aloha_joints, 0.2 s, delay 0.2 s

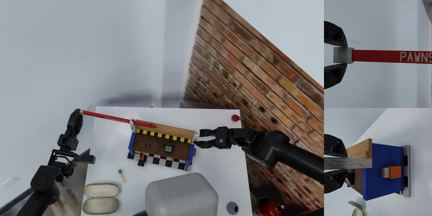R joints 70 -109 -49 -119 118 -10 -27, 395 -120 202, 14 75 -64, -98 18 1, 24. L joints -135 117 -163 -117 -30 8 21, 487 400 262, 98 -18 -1, -1 0 -100, 34. Camera 75 47 1248, 41 -1 -91, 1 -100 2
[-2.363, 2.049, -2.840, -2.045, -0.527, 0.144, 0.363, 0.37, 1.223, -1.911, -0.856, -2.084, 2.066, -0.170, -0.470, 0.26]

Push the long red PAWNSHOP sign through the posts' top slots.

[-2.392, 2.068, -2.934, -2.164, -0.583, 0.269, 0.334, 0.00, 1.223, -1.911, -0.856, -2.084, 2.066, -0.170, -0.470, 0.00]
